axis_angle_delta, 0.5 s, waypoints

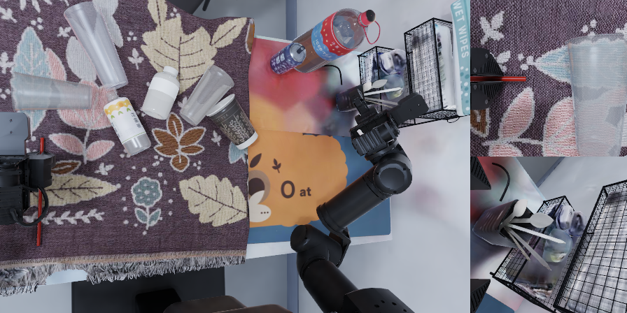R 480 -531 139, 46 -56 -69, -77 -64 2, 108. L 338 321 15, 21 0 -98, -2 -100 0, 6. Camera 299 195 859, 5 -39 -92, -2 -92 39

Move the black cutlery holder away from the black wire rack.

right position: 3.5 -0.8 -3.1; rotation: -0.14 -0.14 -0.98 20.0; gripper: 9.9
left gripper: 0.0
